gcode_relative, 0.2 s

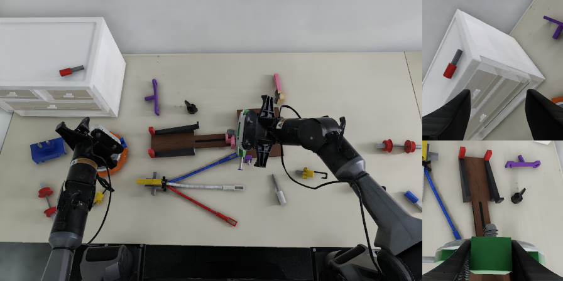R 303 -41 264, 33 59 -74, 94 -11 32, 30. L 308 337 271, 89 16 -44, -29 -53 -79, 45. Camera -11 4 989, 37 5 -93, 2 -100 -4

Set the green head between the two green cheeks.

T1 G91 G1 X-9.5 Y17.1 Z10.1 A5.0 B1.6 C1.6 S0.0
T2 G91 G1 X4.7 Y-8.7 Z2.0 A3.6 B-1.5 C-4.1 S46.0
